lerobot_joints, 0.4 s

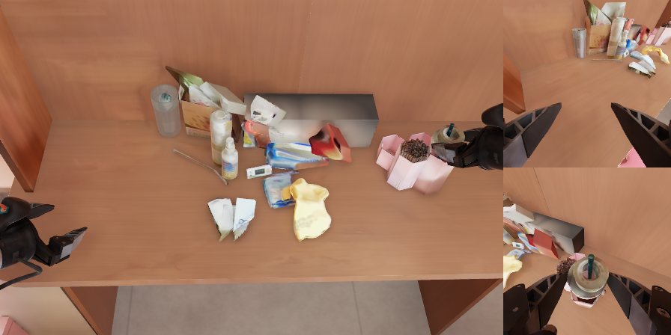R joints -43 -24 48 -63 46 28 44, 573 -436 143, 68 37 -64, 47 -88 -1, 58. L joints 94 -67 -116 -108 13 39 -70, 436 295 84, 66 -46 -59, -57 -82 0, 79. Camera 3 -6 849, 59 -5 -81, -3 -100 4
{"right_j1.pos": -42.7, "right_j2.pos": -24.0, "right_j3.pos": 48.0, "right_j4.pos": -63.4, "right_j5.pos": 45.9, "right_j6.pos": 28.2, "right_j7.pos": 43.7, "right_grip.pos": 73, "left_j1.pos": 94.2, "left_j2.pos": -67.4, "left_j3.pos": -115.8, "left_j4.pos": -108.1, "left_j5.pos": 12.6, "left_j6.pos": 39.2, "left_j7.pos": -70.2, "left_grip.pos": 99}

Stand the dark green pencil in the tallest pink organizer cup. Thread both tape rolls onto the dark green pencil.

{"right_j1.pos": -43.6, "right_j2.pos": -24.3, "right_j3.pos": 47.7, "right_j4.pos": -62.5, "right_j5.pos": 46.0, "right_j6.pos": 27.1, "right_j7.pos": 43.6, "right_grip.pos": 22, "left_j1.pos": 94.2, "left_j2.pos": -67.4, "left_j3.pos": -115.8, "left_j4.pos": -108.1, "left_j5.pos": 12.6, "left_j6.pos": 39.2, "left_j7.pos": -70.2, "left_grip.pos": 100}
